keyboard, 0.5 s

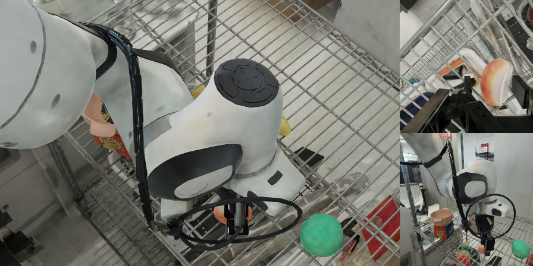R 53 819 330, 1 100 -3, -2 3 100, 54. Camera 842, 0 86 50, 100 0 0

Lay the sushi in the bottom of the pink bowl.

> x1
